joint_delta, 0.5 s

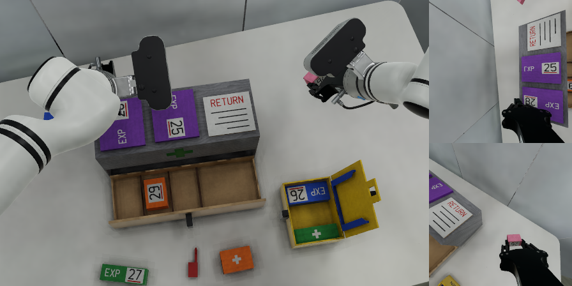R joints 60 71 -161 -69 73 31 14, 519 -249 113, 51 9 -86, 55 -80 23, 39. L joints -82 -88 157 47 97 49 -134, 559 128 160, 46 -4 -88, -88 6 -47, 0. Camera 164 37 900, 33 -7 -94, -22 -98 0

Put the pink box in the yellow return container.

R537511530489533628419495
